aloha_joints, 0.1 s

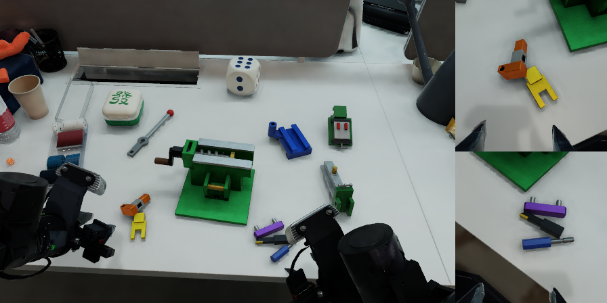R joints 42 49 25 -19 5 3, 215 -137 96, 57 41 -71, 59 -81 0, 51. L joints -20 52 27 -18 1 2, 266 206 95, 65 -26 -72, -37 -93 0, 50. Camera -32 -36 616, 68 5 -73, 7 -100 0
[-0.342, 0.915, 0.473, -0.314, 0.016, 0.041, 0.56, 0.727, 0.864, 0.440, -0.339, 0.082, 0.049, 0.57]

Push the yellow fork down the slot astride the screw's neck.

[-0.383, 0.949, 0.497, -0.329, -0.039, -0.018, 0.57, 0.727, 0.864, 0.440, -0.339, 0.082, 0.049, 0.57]
